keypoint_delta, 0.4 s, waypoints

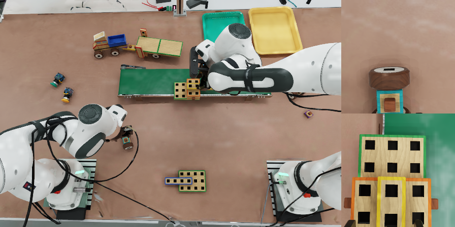R 97 842 426, -27 96 1, 1 0 100, 54. L -264 919 189, 0 100 1, 96 0 29, 56. Camera 1024, -4 95 31, 100 4 0

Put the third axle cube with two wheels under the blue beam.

R500500500500500500500500500 L505531501501501499493499495
